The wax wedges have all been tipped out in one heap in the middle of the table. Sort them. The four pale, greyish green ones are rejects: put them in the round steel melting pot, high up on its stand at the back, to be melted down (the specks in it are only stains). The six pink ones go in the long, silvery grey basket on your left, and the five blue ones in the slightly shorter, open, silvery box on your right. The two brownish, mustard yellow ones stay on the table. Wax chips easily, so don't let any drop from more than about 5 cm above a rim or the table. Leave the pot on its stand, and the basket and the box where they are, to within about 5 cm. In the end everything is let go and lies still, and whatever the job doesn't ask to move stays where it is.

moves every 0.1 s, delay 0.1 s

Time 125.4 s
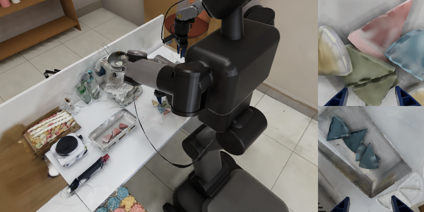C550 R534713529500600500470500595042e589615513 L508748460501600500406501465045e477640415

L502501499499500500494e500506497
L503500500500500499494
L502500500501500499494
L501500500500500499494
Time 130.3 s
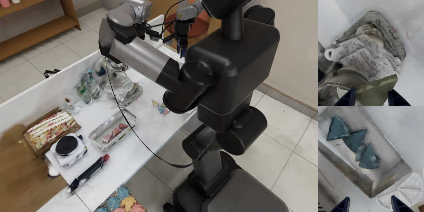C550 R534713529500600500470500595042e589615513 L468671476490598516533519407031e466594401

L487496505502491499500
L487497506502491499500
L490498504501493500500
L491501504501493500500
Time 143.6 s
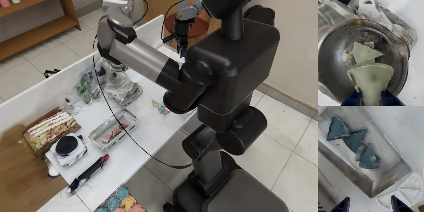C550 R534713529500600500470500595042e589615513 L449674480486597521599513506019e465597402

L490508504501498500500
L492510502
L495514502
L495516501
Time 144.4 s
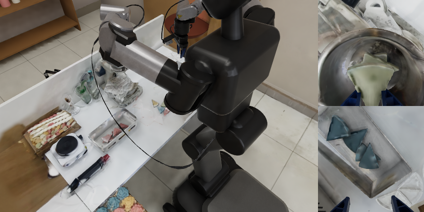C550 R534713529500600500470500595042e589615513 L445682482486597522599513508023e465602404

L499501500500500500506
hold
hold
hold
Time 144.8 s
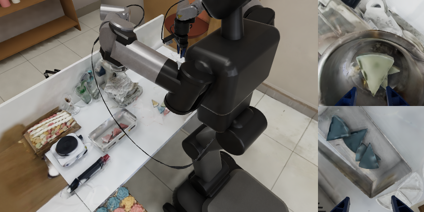C550 R534713529500600500470500595042e589615513 L445682482486597522599513508029e465601404

L502491499
L505480498
L515469496
L525464493
L531462491
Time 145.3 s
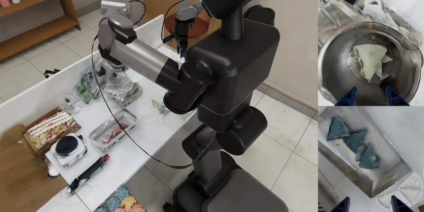C550 R534713529500600500470500595042e589615513 L450673479486597521599512509029e466596401

L532463490
L533464490
L533464490
L531465490
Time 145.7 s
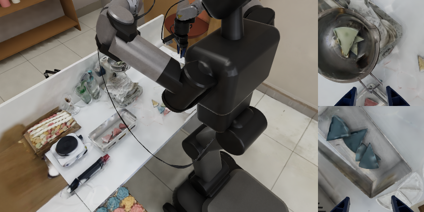C550 R534713529500600500470500595042e589615513 L463659474486597521599512509029e467587396

L529467491
L517480495
L506492500
hold
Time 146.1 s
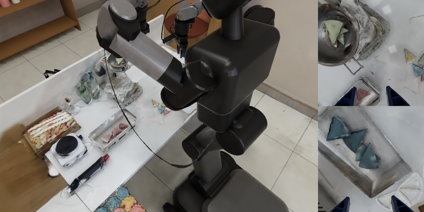C550 R534713529500600500470500595042e589615513 L471651472486597522599513508029e469583395

hold
L500509500498500500500e500504504
L502536500495500501500e497516514
L508572497491501502500e494533525
L521601491488504500500e494550531
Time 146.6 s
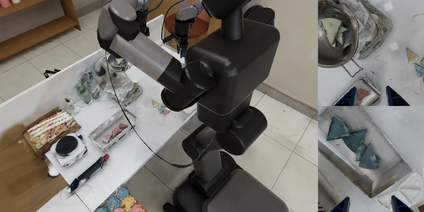C550 R534713529500600500470500595042e589615513 L471664472484597516599515508029e468590399

L537615484488506498500e496563532
L552618476489508495500e500571528
L568610470491509491500e505573521
L572591468494508490500e509567513
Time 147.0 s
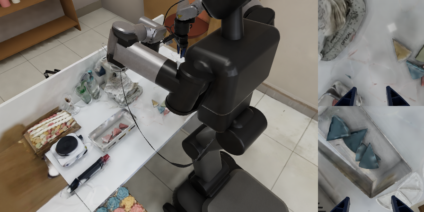C550 R534713529500600500470500595042e589615513 L490710465490599504599510496029e468613410

L566566471496507491500e510554507
L545538480498505493500e508534503
L520515492499502496500e503514501
L504503499
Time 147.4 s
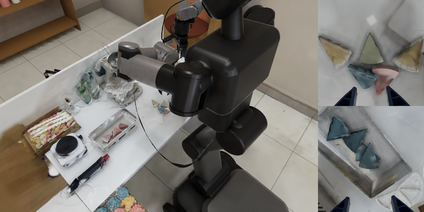C550 R534713529500600500470500595042e589615513 L508728457500600501599500490029e470630412

hold
hold
hold
L500506502500500500506
L500512503500500500506
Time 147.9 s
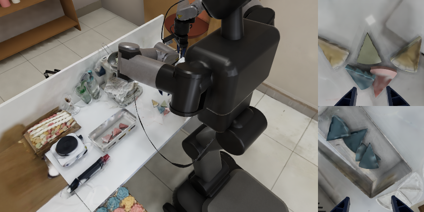C550 R534713529500600500470500595042e589615513 L508728458500600501599500490031e471631413

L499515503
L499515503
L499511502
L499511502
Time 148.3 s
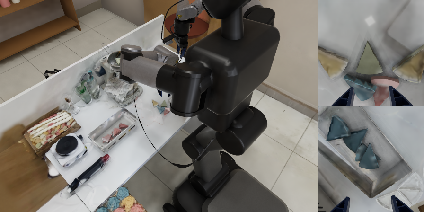C550 R534713529500600500470500595042e589615513 L508734459500600501599500490034e473634414

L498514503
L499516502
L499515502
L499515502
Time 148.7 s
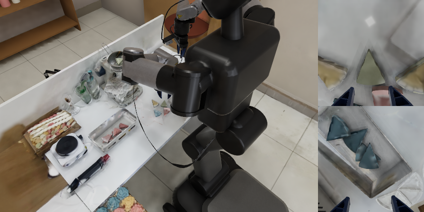C550 R534713529500600500470500595042e589615513 L508739460500600501599500490034e475637414

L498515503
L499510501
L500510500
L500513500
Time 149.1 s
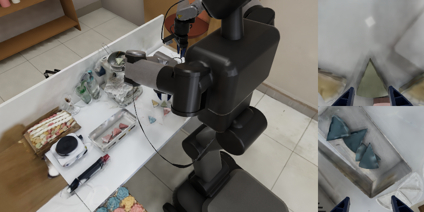C550 R534713529500600500470500595042e589615513 L507744461500600501599500490034e477640415

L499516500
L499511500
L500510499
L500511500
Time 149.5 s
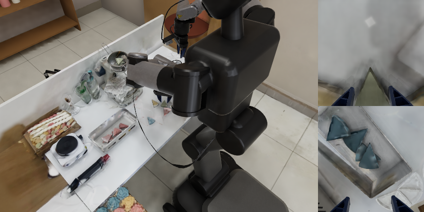C550 R534713529500600500470500595042e589615513 L507749461500600501599500490034e478643415

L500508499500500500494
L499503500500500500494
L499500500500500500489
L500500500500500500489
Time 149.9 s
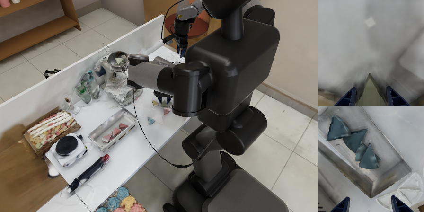C550 R534713529500600500470500595042e589615513 L507751461500600501599500490027e479644415

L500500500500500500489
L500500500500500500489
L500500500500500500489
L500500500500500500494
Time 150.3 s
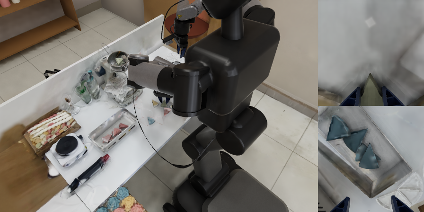C550 R534713529500600500470500595042e589615513 L507751461500600501599500490021e479644415

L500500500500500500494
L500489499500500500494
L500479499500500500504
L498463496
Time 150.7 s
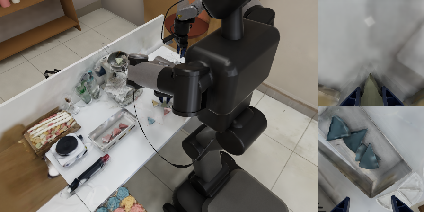C550 R534713529500600500470500595042e589615513 L508747460500600500599500489021e477641414

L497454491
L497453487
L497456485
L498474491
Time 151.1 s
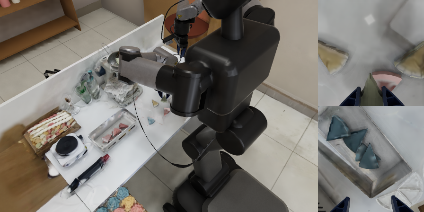C550 R534713529500600500470500595042e589615513 L507730454500600500599500490021e470632411

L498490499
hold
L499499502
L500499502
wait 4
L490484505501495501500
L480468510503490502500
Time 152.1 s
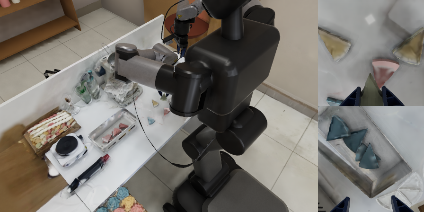C550 R534713529500600500470500595042e589615513 L506725454500600500600500492021e467627409

L472456515505488503500
L471453515504487502500
L469451516505486502500
L469451516505486502500e495462489
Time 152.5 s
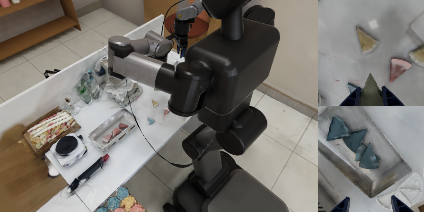C550 R534713529500600500470500595042e589615513 L494707460496600506599503511021e464616405

L469451516505486502500e498460490
L467450516505485503500
L467451515505485502500
L469451516506486501500
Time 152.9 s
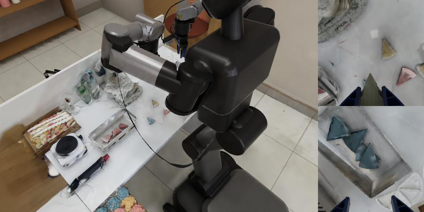C550 R534713529500600500470500595042e589615513 L482687466492599511595504532021e463603401

L465454518506486501500e504472492
L462458519506486501500e507473496
L469474514504490501500
L480491508502494501500
